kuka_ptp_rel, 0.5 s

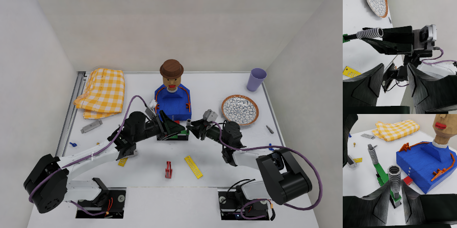R joints 22 80 19 61 -37 -2, 291 -79 150, 51 86 -1, 86 -51 1, 20. L joints -44 73 40 20 18 -68, 234 -31 220, 47 -86 -22, -18 -34 92, 47. Camera -139 -17 935, 53 2 -85, 1 -100 -2

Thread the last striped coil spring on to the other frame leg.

R: PTP_REL {A1 -0.28, A2 6.60, A3 -1.48, A4 7.93, A5 -0.73, A6 0.63}
R: GRIP(0.0)
L: GRIP(47.8)
